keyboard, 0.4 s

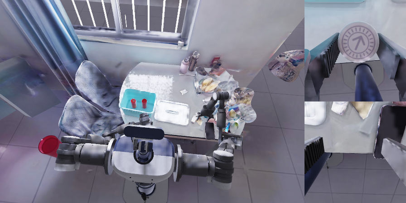R 437 1272 604, -2 100 -5, 100 2 -9, 75. L -22 1355 607, 5 97 25, 98 1 -20, 45. Camera 1428, 2 85 52, 100 -2 0

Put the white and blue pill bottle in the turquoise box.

L> a1 r35 s1 x6
